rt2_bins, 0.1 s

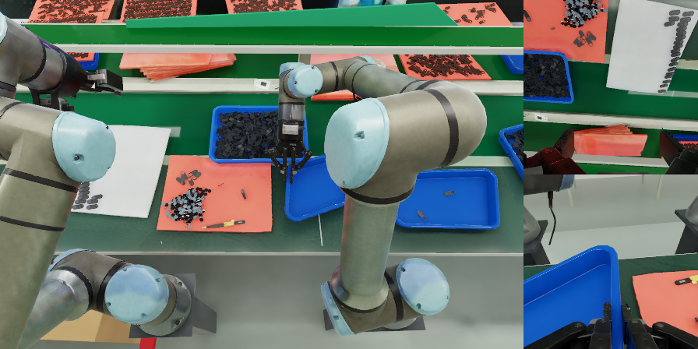R 330 -48 99, -77 6 -64, 11 99 -4, 12. L 367 371 436, 49 0 -87, -2 100 -2, 87. Camera -109 39 943, 47 -1 -88, -3 -100 0

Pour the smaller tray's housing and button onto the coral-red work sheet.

0 129 125 123 119 131 127 255 128 128 128 128 128 128 1
